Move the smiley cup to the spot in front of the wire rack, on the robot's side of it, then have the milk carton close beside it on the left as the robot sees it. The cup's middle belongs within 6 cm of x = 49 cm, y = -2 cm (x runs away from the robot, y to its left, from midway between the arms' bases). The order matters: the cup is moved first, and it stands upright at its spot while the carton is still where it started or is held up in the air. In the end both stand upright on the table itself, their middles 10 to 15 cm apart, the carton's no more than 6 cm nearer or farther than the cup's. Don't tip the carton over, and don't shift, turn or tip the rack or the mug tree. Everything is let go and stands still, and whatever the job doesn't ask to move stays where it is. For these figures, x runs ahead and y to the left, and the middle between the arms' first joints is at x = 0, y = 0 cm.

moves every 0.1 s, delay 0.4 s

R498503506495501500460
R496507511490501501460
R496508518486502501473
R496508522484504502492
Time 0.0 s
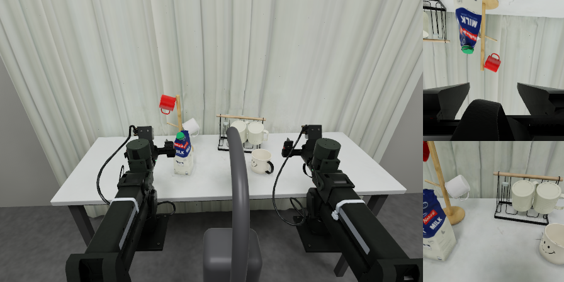C531 R578605428500505600400498501084 L448607428498506600400506497084

R495510524482504503500
R495511524482504503500
R495514523481504502500
R495516521480504502500
R495517521479504502500
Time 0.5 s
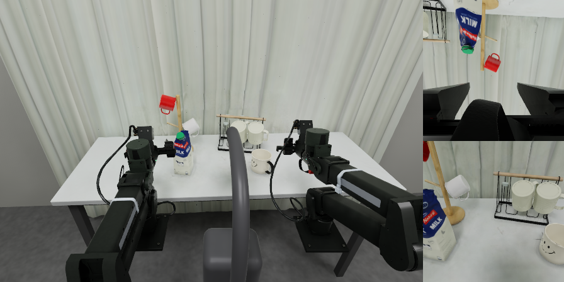C531 R575611435501529596400497502042 L448607428498506600400506497084

R495519520479504502500
R495521519479504502500
R495522518479504502500
R495522517479503502500
R495522517478503502500
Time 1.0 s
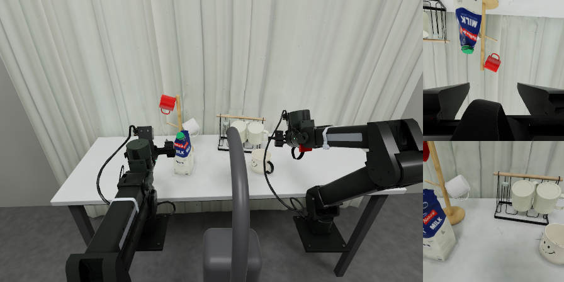C531 R572617446503556583400496507042 L448607428498506600400506497084

R496523516478504502500
R497525514478504502500
R498525511479504502500
R498523509481503502500
R498518505485502501500
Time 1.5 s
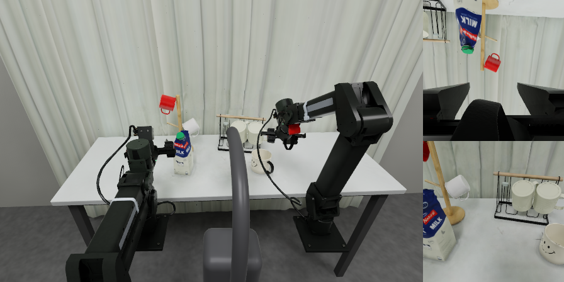C531 R569628457505583556401497513042 L448607428498506600400506497084

R499515503488502501500
R500513503490502500500
R501512503491502500500
R501510502493502500500
R501510501494502500500
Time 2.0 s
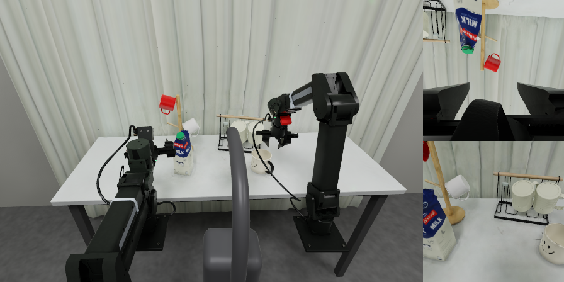C531 R567638463504595531401499516042 L448607428498506600400506497084

R501510501494502500500
R501510501493502500500
R501508501494502500500
R501506499496502500500
R501504498497501500500
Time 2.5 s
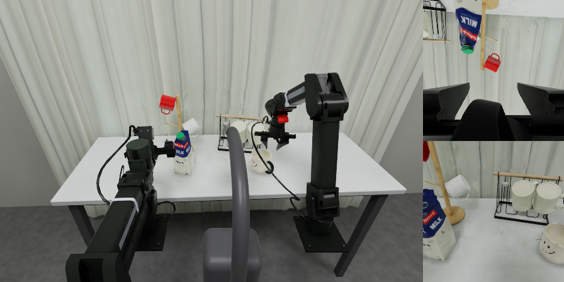C531 R567642465504598521402500517042 L448607428498506600400506497084

R501504499
R502504499
R502504498
R501502499
hold
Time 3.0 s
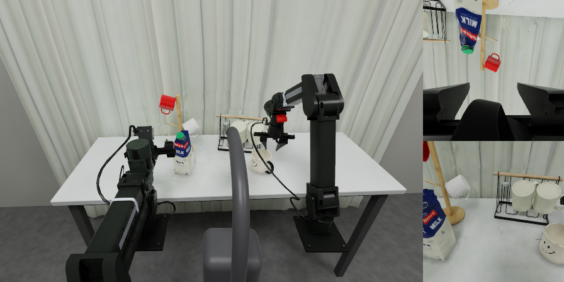C531 R567643465503599516402500518042 L448607428498506600400506497084

hold
hold
hold
R501511502
R501520503
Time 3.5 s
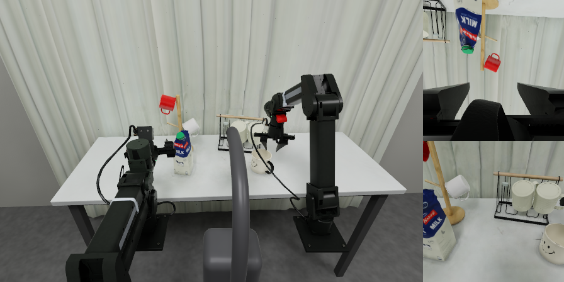C531 R567644465503599515402501519042 L448607428498506600400506497084

R501523503
R501514502
R501511503
R500512502
R501513501
R501511501
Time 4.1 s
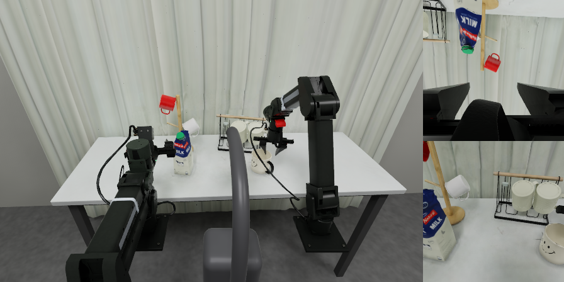C531 R567650466503599514402501519042 L448607428498506600400506497084

R501509501
R500509500
R500509500
R501509500
R501506500
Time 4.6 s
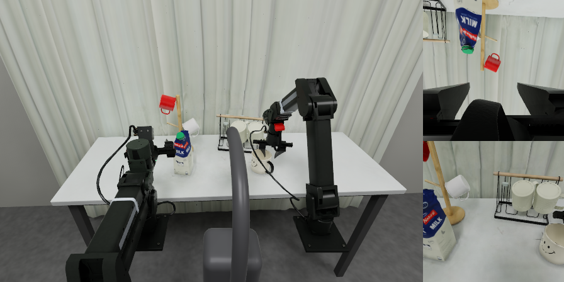C531 R567655467503599515402501519042 L448607428498506600400506497084

R501503500
hold
hold
hold
hold
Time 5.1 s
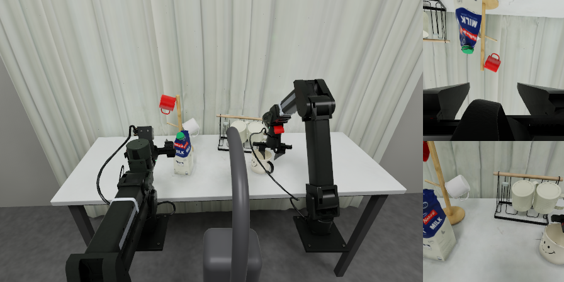C531 R567658468503599515402501520042 L448607428498506600400506497084

hold
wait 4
R500500500500500500460
R500500499500500500460
R500500500500500500473
R499500500500500500494
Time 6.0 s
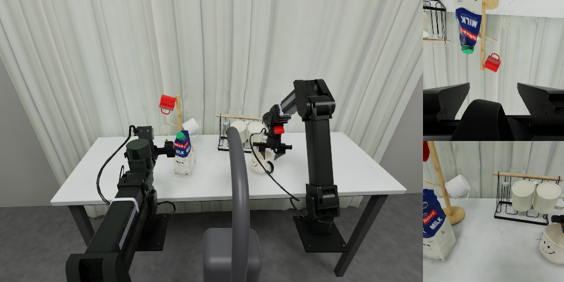C531 R568658468503599515402501519042 L448607428498506600400506497084

hold
hold
hold
hold
hold
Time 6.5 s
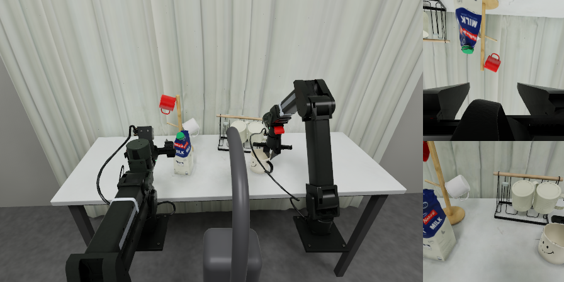C531 R568658468503599515402500519003 L448607428498506600400506497084

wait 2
R497490493500501500498
R494480486500502500498
R484477488501509501498
R477481494501516501498
R472488499500520501498
R471490504501522501498
R471494507501522501498
R472497507500522501498
R473498508500522501498
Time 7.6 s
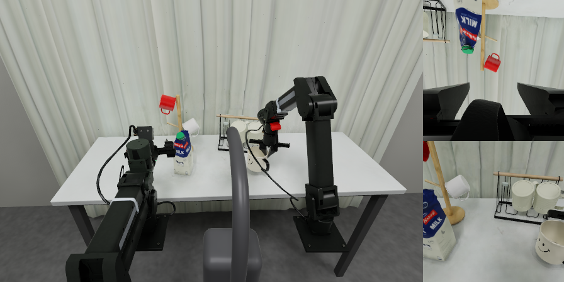C531 R561651463506599513405502531003 L448607428498506600400506497084

R473498508500522500498
R473498508500522500498
R473498508500522500498
R473500508500522500498
R474501507500522500498
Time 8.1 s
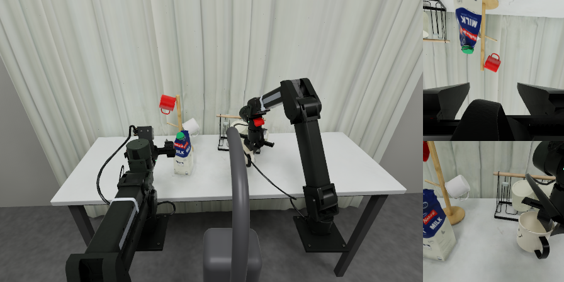C531 R547650467510599511420501560003 L448607428498506600400506497084

R475504507500522499498
R478505508499521499498
R488504504499515499498
R494507502499508499498
R495508505499504500498
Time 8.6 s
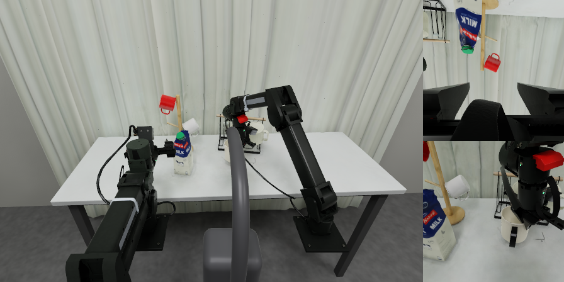C531 R534650472512599509441500580003 L448607428498506600400506497084

R494510506
R495508504
R496506503500501500498
R496505502
R496505502
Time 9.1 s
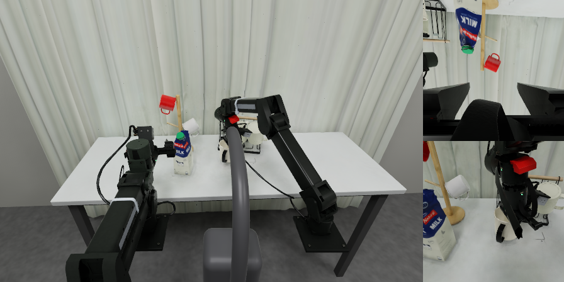C531 R527654476514599506458501591003 L448607428498506600400506497084

R497505503499501500498
R497505503
R498504500
R500501498
R500501498
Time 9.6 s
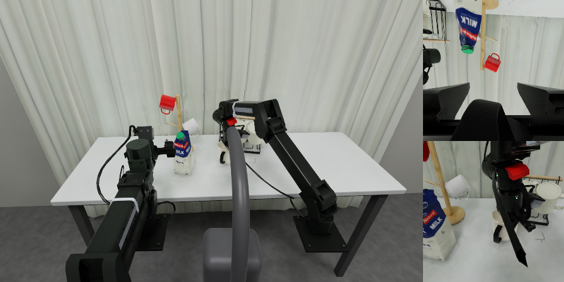C531 R525657478514599506459500591003 L448607428498506600400506497084

R500501498
R500501498
R501501498
R500501498
R500501498
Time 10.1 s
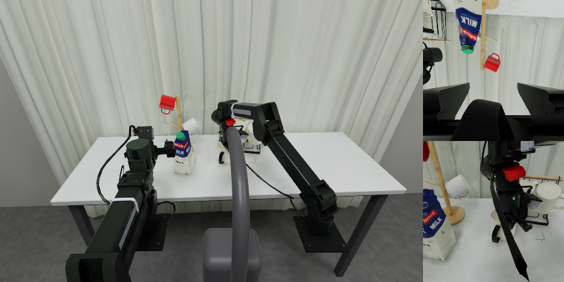C531 R524658479514599506459501591003 L448607428498506600400506497084

R501501498
R500501498
R500501498
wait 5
R501501499500501500540 L503499505495501501500
R501501499500500500540 L506498509491502501500
R499498503502500500527 L509492514487503502500
R498496505503500500508 L510490518484504503500
R497484504 L511494520482505503500
R496473503 L512498519481505503500
R501465498 L512500516483505503500
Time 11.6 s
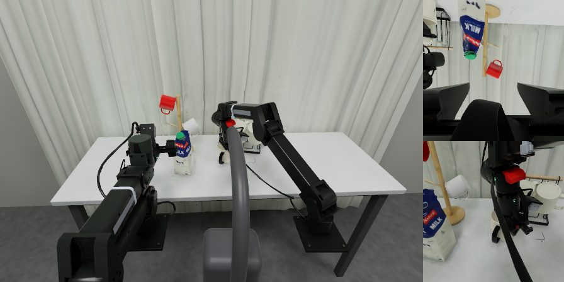C531 R524660477515599503459504591037 L450608431500517599400505499084

R506465492 L510502514484504503500
R506470492 L508502512487503503500
R515473491 L508502512487503503500
R525477487 L509503512486504503500
R526479491 L508503511487504502500
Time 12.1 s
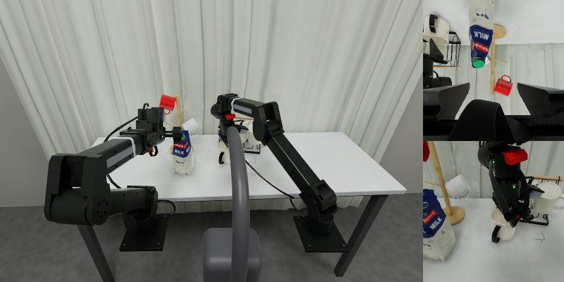C531 R523649478514599505459501591042 L456606440506545589400502506084

R526481493 L509505511487504502500
R525484490 L509505511486504502500
R524484491 L509505510487504502500
R516489496 L506504505492503501500
R513492497 L506504504493503501500
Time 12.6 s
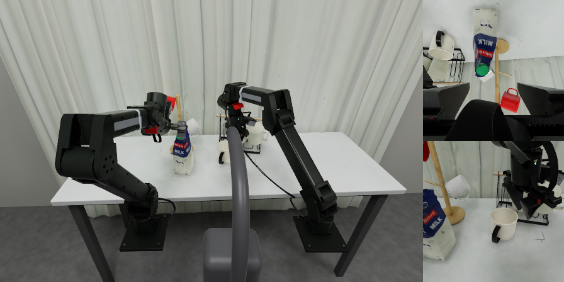C531 R531636472514599504460502592042 L459607447507564577400499510084

R513493495 L507503505493503501500
R514492495 L507503506494503500500
R512493497 L505503504495502500500
R509495498 L504502504496502500500
R508496499 L504501503496502500500
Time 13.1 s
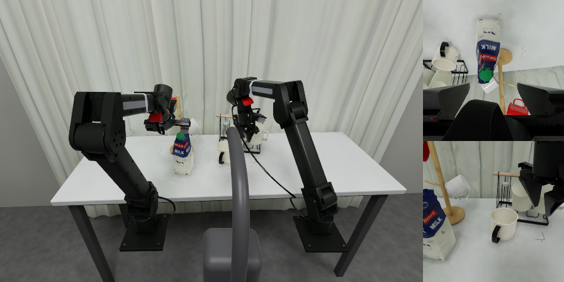C531 R540630468514599505460501592042 L462609451508575565401499514084

R508496499 L504501503496502500500
R508496498 L504502503496502501500
R508495498 L504502503496502501500
R506496499 L504501502497502500500
R504498500 L503501501
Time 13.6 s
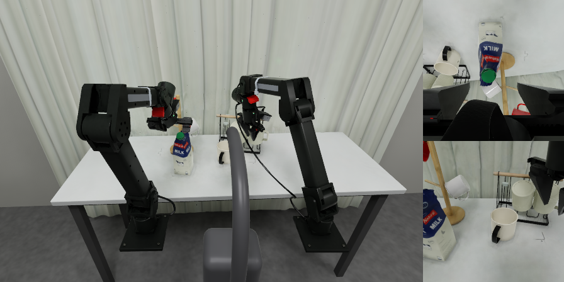C531 R543628466514599505460501592042 L463610453509580560401499515084

R503500500 L502500500
R503500500
R502500501
R502500501
hold
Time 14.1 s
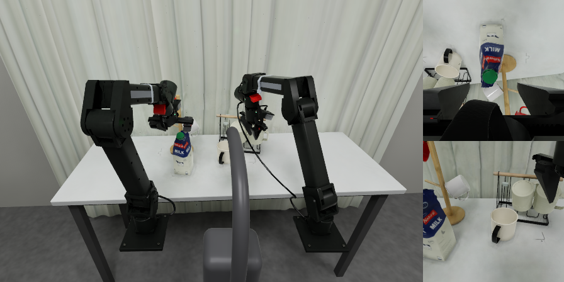C531 R546626465514599505460501592042 L464610454509582556401500517084

hold
hold
hold
L502512508
L503524516
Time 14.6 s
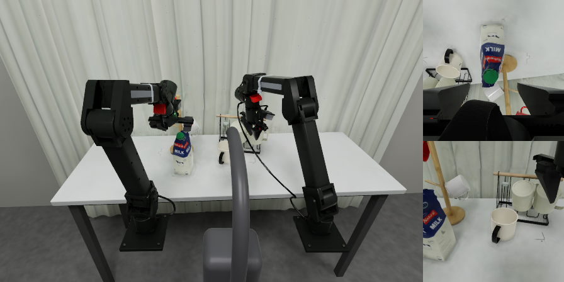C531 R546626465514599505459501591042 L464610454510582556402500518084

L504530519
L503526518
L503520516
L501512509
L501510507
L501511507
L501513506
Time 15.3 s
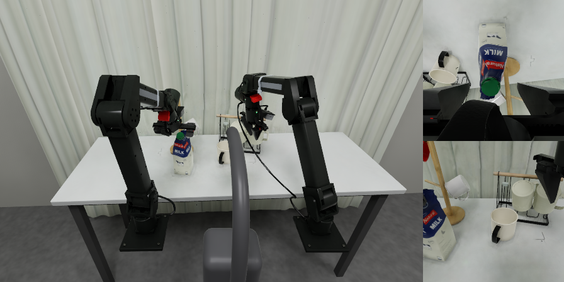C531 R546626465515599506459501591042 L466621461510583555402500518084

L501510505
L501509504
L501509504
L501508504
L500508504
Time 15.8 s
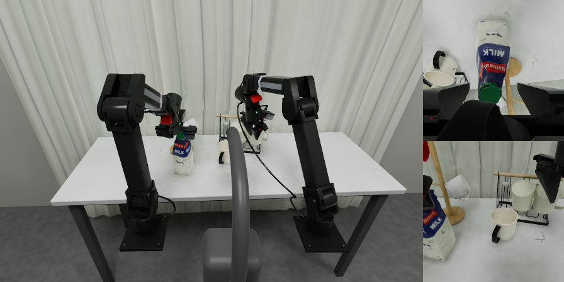C531 R546626465515599506459501591042 L467626465510583556402500518084

L500507503
L500504501
L500502500
L500502500
L500502499
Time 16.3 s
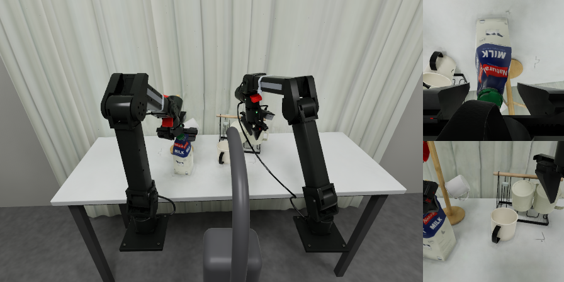C531 R546626465515599506459501591042 L467629467510583555402500518084

L500502499
L500502499
hold
hold
L500501500500499500460
L500501500500499500460
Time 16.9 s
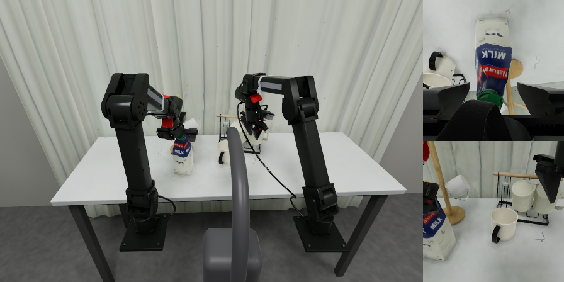C531 R546626465515599506459501591042 L467629467510582556402500518084

L500501500500499500460
L500500500500500500460
L500500500500500500460
L500500500500500500460
L500500500500500500460
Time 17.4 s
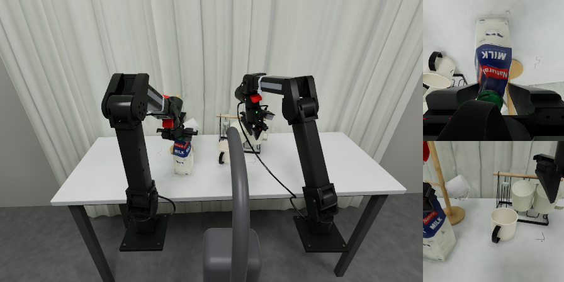C531 R546626465515599506459501591042 L467630467510582556402500518048

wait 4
L501491501
L503482503
L513476512
L521474519
L527484522
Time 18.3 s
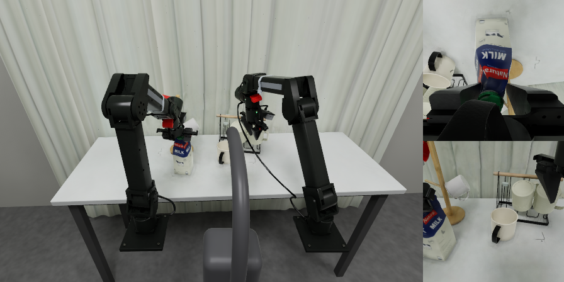C531 R546626465515599506459501591042 L467630467510583555402500518044

L527494522
L516498515
L514501514
L514503516
L517504516
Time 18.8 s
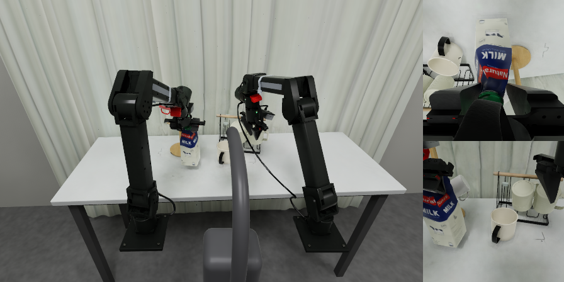C531 R546626465515599506459501591042 L475621473511582556402500519044

L510501511
L505503508
L504506507
L504507507
L504505506
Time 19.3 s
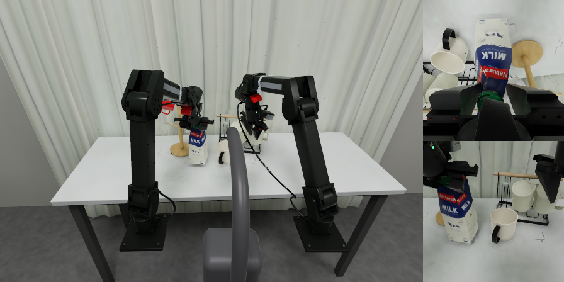C531 R546626465515599506459501591042 L484624480511583554402500519044

L503505506
L503505505
L502505504
L502505504
L501504504
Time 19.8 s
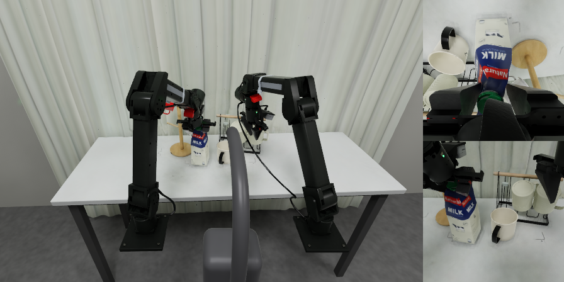C531 R546626465515599506459501591042 L486628482510583555402500518044

L500502502
L500501501
hold
hold
hold
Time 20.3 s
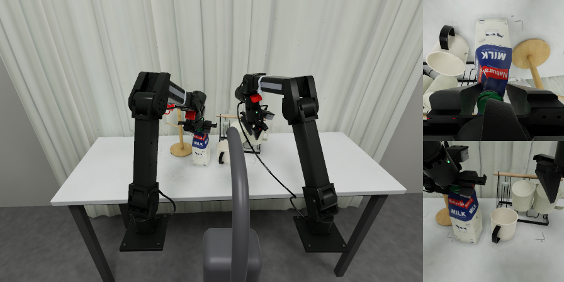C531 R546626465515599506459501591042 L487630484511582556402500518044

hold
L500501501500500500540
L500501500500500500540
L499501499500500501533
L499500499500500501513
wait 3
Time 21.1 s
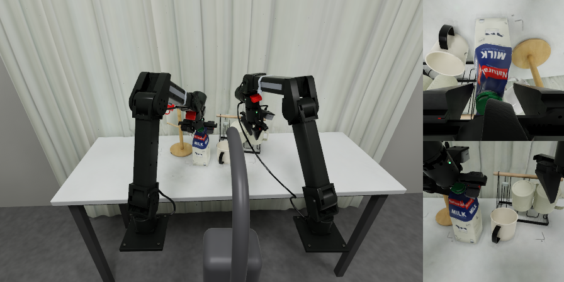C531 R546626465515599506459501591042 L487630484510582556402500518076

hold
L498480486
L495460473
L494447467
L493450466
L495474477
L498492491
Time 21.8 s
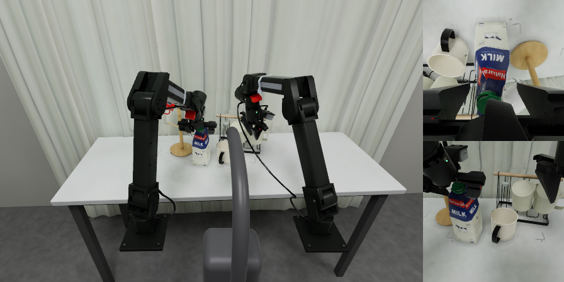C531 R546626465515599506459501591042 L487626481510583555402499518082

hold
hold
L500499501
L500498502
L500498502
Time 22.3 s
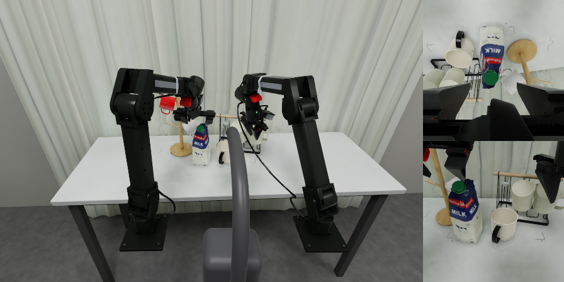C531 R546626465515599506459501591042 L485611470510583556402499519082

hold
hold
hold
hold
hold
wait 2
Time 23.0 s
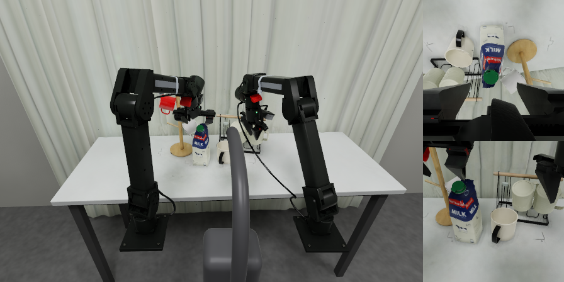C531 R546626465515599506459501591042 L485611471510582556402499518082

hold
hold
hold
hold
hold
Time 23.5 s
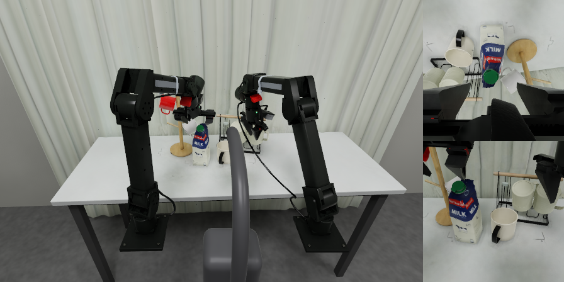C531 R546626465515599506459501591042 L485610471510582556402499518082

hold
hold
hold
hold
hold
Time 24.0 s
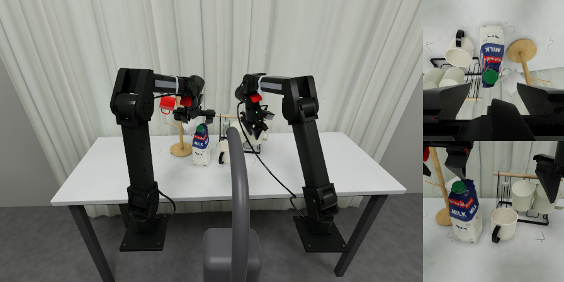C531 R546626465515599506459501591042 L485610471510582556402499518082

done
